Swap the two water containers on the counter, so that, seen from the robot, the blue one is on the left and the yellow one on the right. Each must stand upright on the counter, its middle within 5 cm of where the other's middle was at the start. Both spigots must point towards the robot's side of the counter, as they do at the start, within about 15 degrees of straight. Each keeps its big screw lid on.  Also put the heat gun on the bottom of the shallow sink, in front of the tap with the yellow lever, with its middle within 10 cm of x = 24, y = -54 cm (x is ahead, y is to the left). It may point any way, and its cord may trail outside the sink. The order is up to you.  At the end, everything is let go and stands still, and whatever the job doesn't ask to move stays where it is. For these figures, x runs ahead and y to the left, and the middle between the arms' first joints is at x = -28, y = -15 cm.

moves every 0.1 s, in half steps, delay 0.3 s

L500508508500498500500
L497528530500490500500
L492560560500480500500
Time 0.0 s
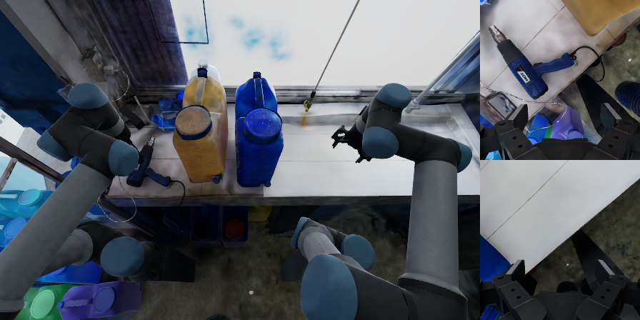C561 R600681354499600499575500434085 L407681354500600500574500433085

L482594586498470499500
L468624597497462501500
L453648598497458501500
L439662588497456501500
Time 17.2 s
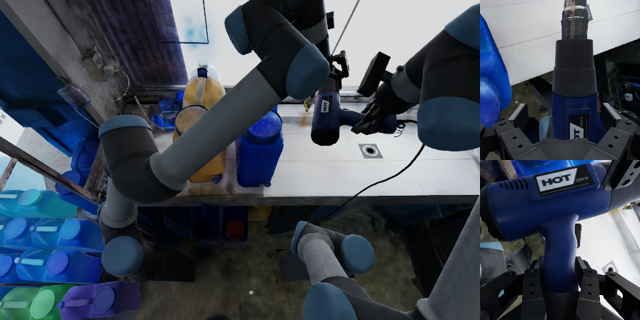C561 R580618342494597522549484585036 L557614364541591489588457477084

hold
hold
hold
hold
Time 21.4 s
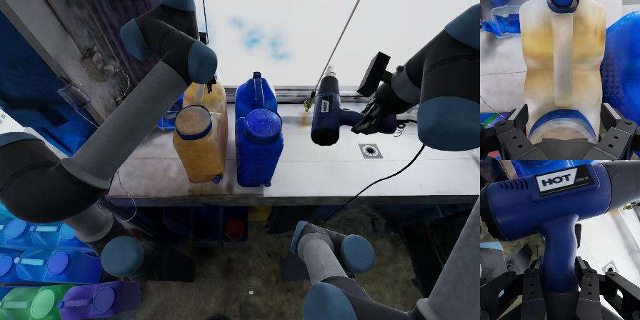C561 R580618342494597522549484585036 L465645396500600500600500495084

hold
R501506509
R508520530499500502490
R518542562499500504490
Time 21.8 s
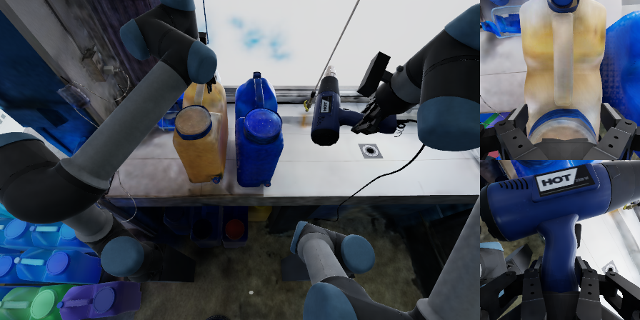C561 R580618342494597522549484585036 L465645396500600500600500495084

R530566593498500508490
R537594616499502510490
R546620629498502512490
R550646635498502512490
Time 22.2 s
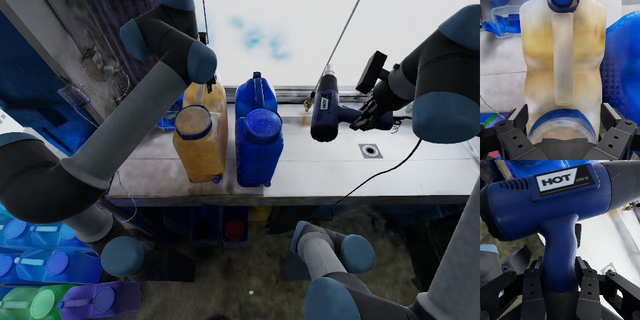C561 R584626354491597521550486585036 L465645396500600500600500495084

R555670634498502514490
R551692625497504516490
R548708607497504516490
R542720586497504516490
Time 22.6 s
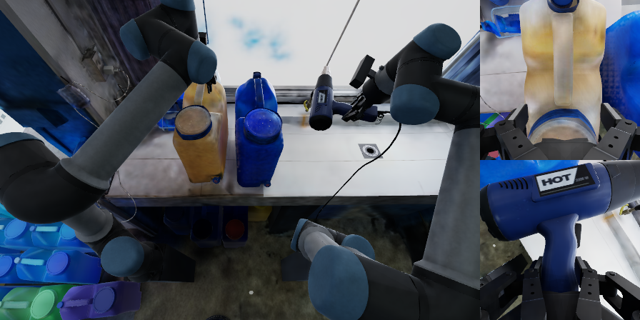C561 R593653378483596521552491585036 L465645396500600500600500495084

R535724561499504516490
R526724539499506516490
R514714515499506516490
R502700494499506516490
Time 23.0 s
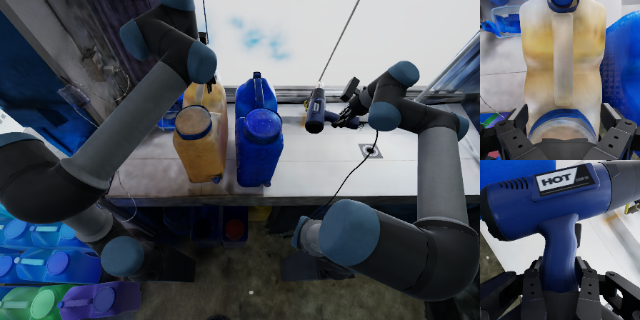C561 R601693394474594520555497583036 L465645396500600500600500495084

R493680477499504516490
R483658466500504515490
R479634458500504513490
R476610457501504511490
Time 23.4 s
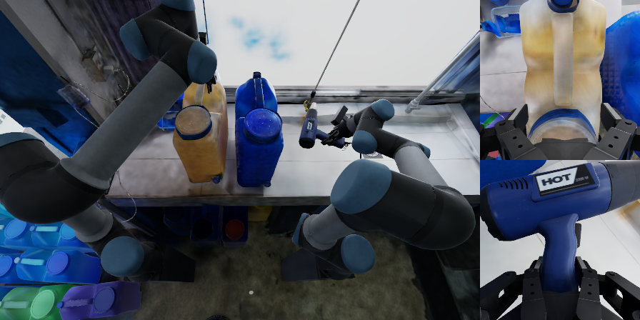C561 R602725394466592521558503581036 L465645396500600500600500495084

R477584459501504509490
R480560469500502506490
R488534479
R493516489
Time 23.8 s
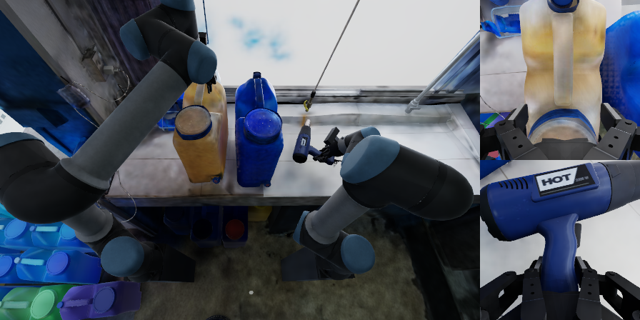C561 R598746387461589522560506580036 L465645396500600500600500495084

R495504494
R497502497
R497502497
R497502497
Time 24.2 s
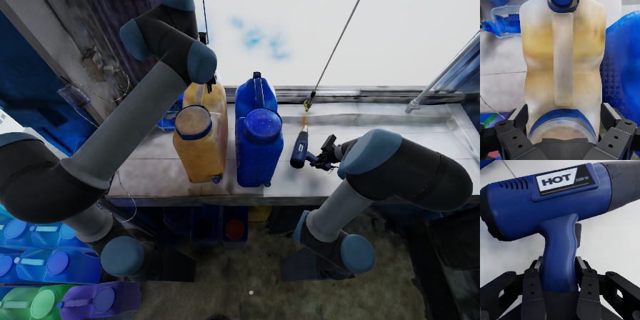C561 R597750385460589522560507580036 L465645396500600500600500495084

R497502497
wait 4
R498512499
R498524499501500503490
R499532497
R499532497
R500522500
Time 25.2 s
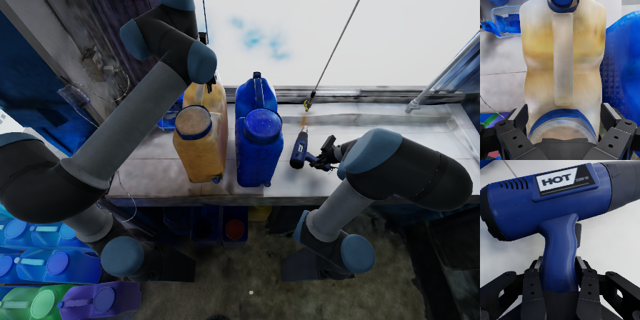C561 R597752384459589523560507580036 L465645396500600500600500495084

R500514500
R500508500
R500506500500500500536
R500504500500500500536
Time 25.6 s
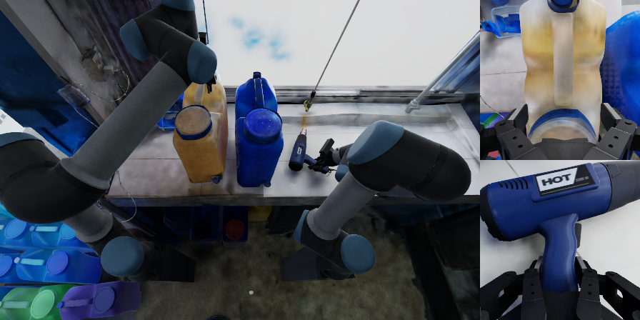C561 R597757384458588523560508580036 L465645396500600500600500495084

R498502499500500500536
R498502499500500500529
R503482497498500499520
R511460493497500501508
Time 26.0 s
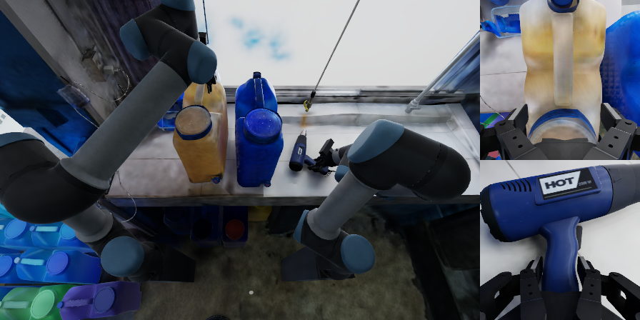C561 R597757384458588523560507580056 L465645396500600500600500495084

R520424489500500500512
R524402489500500500509
R519428493501500498509
R509468499
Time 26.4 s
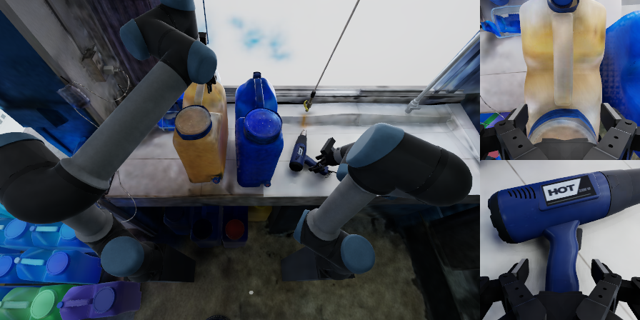C561 R598751383458588522560509580076 L465645396500600500600500495084

hold
hold
hold
R494478505499508497500
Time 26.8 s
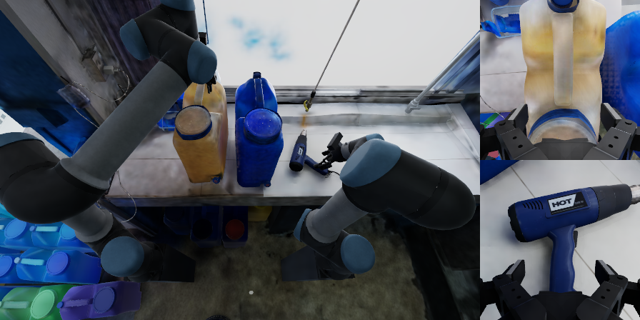C561 R600742382458588523560508580085 L465645396500600500600500495084

R486458510497514497500
R473422521495524494500
R463402526494530494500
R458386529494536492500
R458388529494536492500
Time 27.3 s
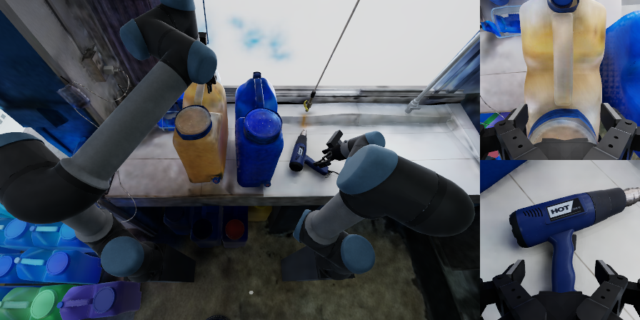C561 R598736384461589524566508575085 L465645396500600500600500495084

R458388529494536492500
R458388529494536494500
R458386527494536494500
R458386527494536492500
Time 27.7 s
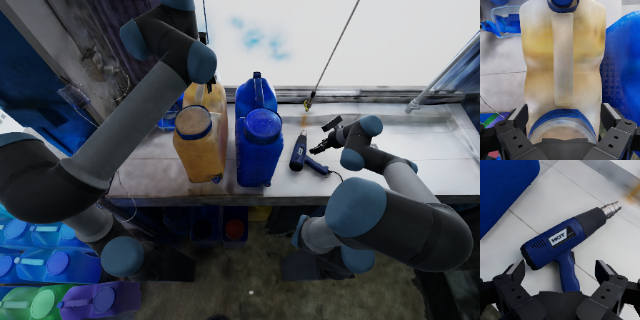C561 R590716389472592528582507557085 L465645396500600500600500495084

R456386528492536491500
R456388528492536491500
R456388528494536494500
R458388527494536492500
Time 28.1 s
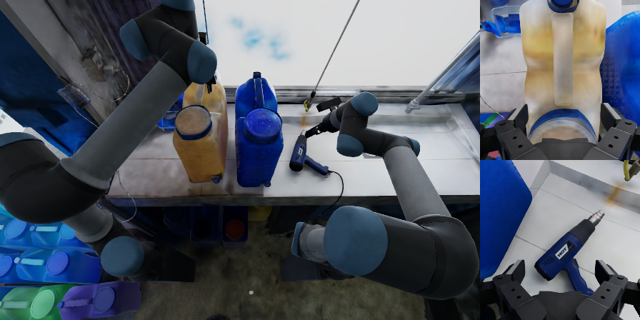C561 R582695394483594529593505537085 L465645396500600500600500495084

R451392523494532494500
R442394520494528494500
R427406511495522496500
R417412504497516497500
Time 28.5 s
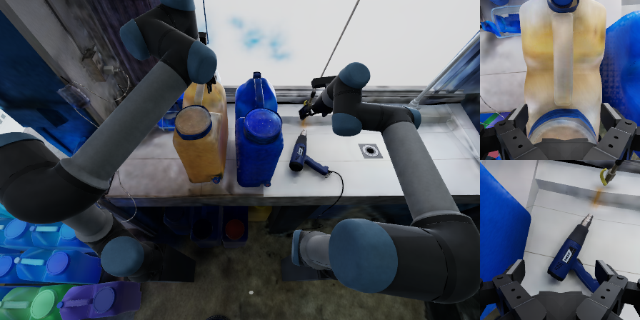C561 R574674399494596528599502515085 L465645396500600500600500495084

R406424494499508497500
R400430490
R395436486
R396438485
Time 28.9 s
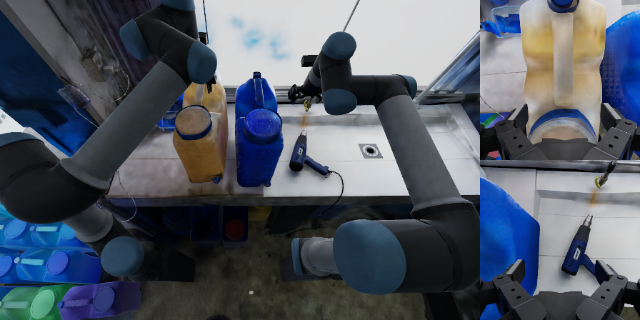C561 R560658400499596526600500504085 L465645396500600500600500495084

R396438485
R398438485
R396438485
R396438485
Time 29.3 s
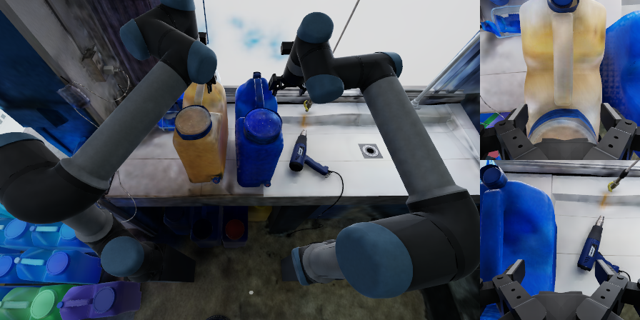C561 R541646397499596526600500503085 L465645396500600500600500495084

R414450488
R433460492
R468482496
R486492498
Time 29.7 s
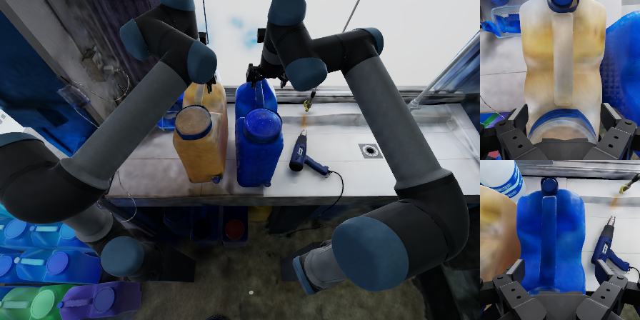C561 R522634394499596526600500503085 L465645396500600500600500495084

hold
hold
hold
R502512501498500499494 L500508500500500500494
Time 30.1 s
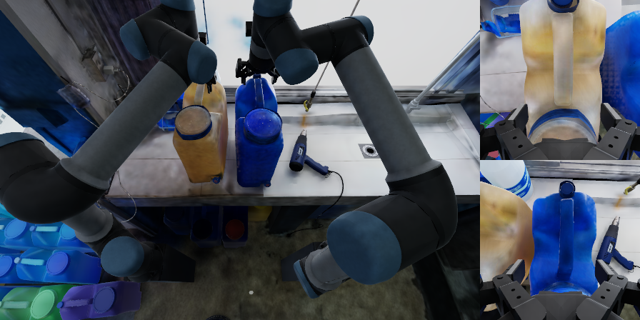C561 R518632394499596526600500503085 L465645396500600500600500495084

R502524501498500499494 L500514500500502500494
R503534499500500500494 L500520500500502500495
R503532499 L500518500
R505530497500500500494 L500518500500500500494
R504530499500500500494 L499518502500500500494
R507532498500502500494 L499518502500500500494
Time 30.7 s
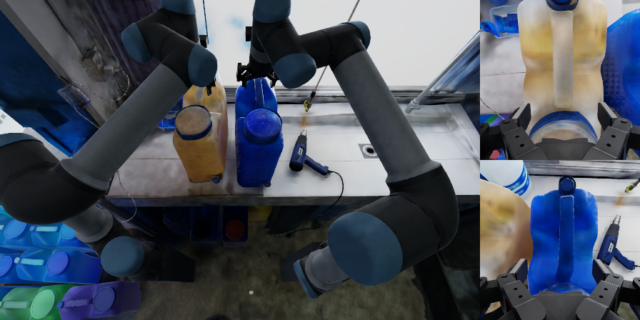C561 R518637394499597526600500503079 L465648396500600500600500494078

R505530497 L499518502
R507530498500500500493 L500518500500502500493
R504530499500500500494 L500518500500502500494
R506532500500500500494 L500518500500502500495
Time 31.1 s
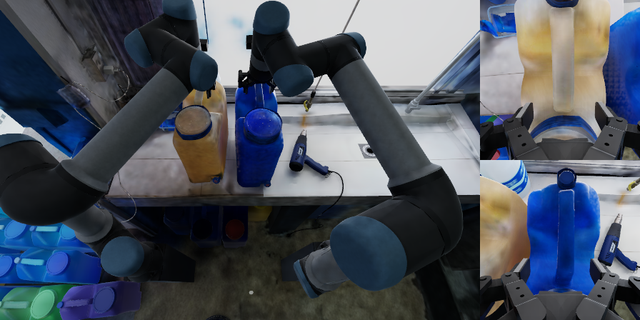C561 R519643394500597526600500503072 L465652396500600500600500494071

R505530497 L499518502
R505528497500500500494 L500518500500500500494
R505526497500500500494 L498516499500500500494
R504524499500500500494 L498514499500500500494
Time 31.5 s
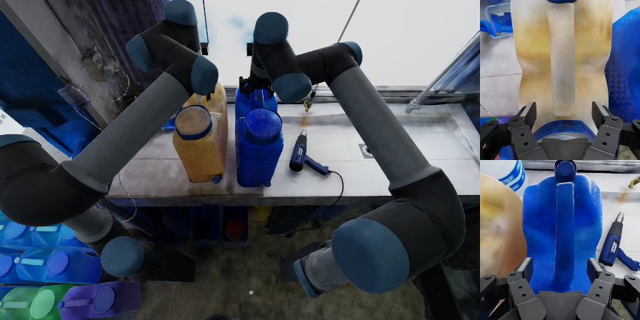C561 R520649394500597525600499503066 L465655396500600500600500493066

R504522499 L499512502
R504520499 L499512502
R504518499 L500510500
R503514499 L500512500
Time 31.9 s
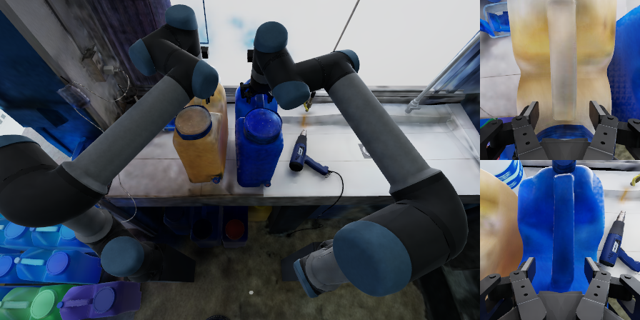C561 R520654393500597525600499503060 L465658397500600500600500493059

R503510499 L500512500
R503506499499500502460 L499508502500500500460
R503504499499500502460 L500504500500500500460
R501502498500500500460 L500500500500500500460
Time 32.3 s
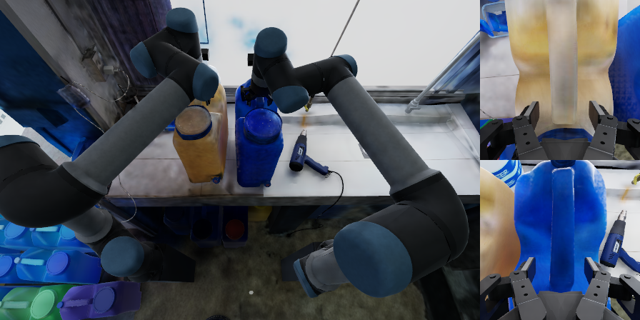C561 R521656393500597525600499503060 L465659397500600500600500493059

R501500498502500501460 L500502500500502500460
R500500500502500501472 L500500500500502500473
R502500501500500500475 L500500500500500500473
R500492500500500500475 L500494500500500500473
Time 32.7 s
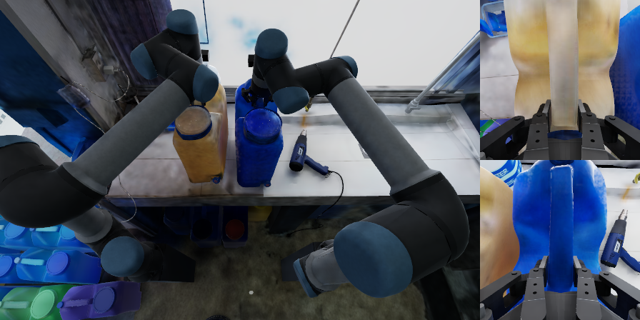C561 R521656393499597525600500503025 L465660396500600500600500493027

R500484500500500500475 L500486500
R500478500 L500478500
R500474500 L501476503
R499474502 L501478503
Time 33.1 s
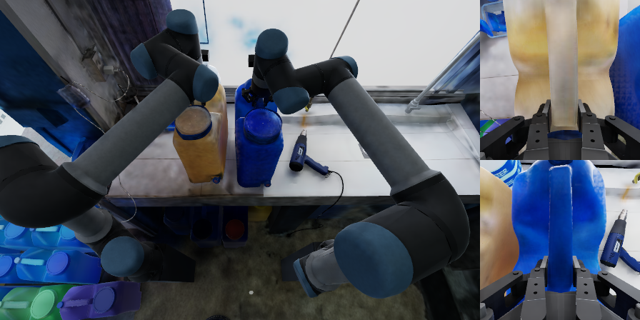C561 R521656393499597525600500503025 L465659396500600500600500493027

R499474502 L501480503
R499482502 L501486503
R499490502 L501492503
R499494504
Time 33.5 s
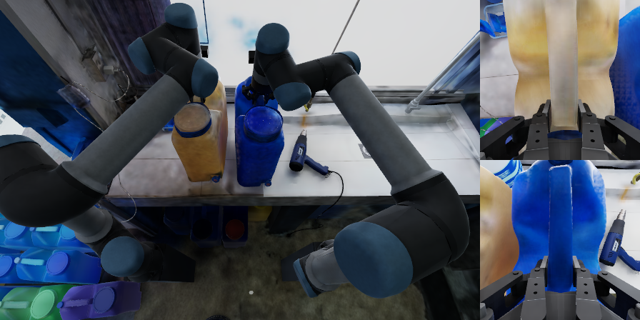C561 R521652393499597525600500503025 L465655396500600499600500493027

R499494504
R499496502
hold
hold
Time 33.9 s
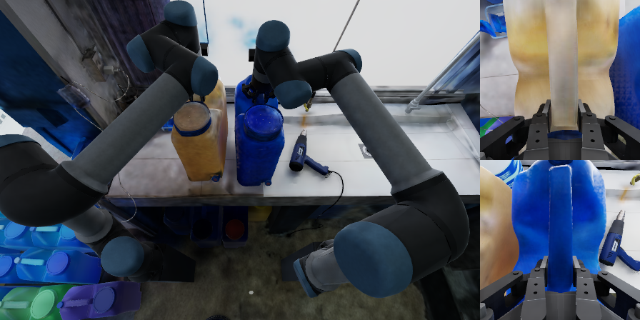C561 R521651393499597525600500503025 L465654396500600499600500493027

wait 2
L504500489
L505498476502498501490
L505498478
L507482463
L512466447500498500490
L518448414
L520440402500496500490
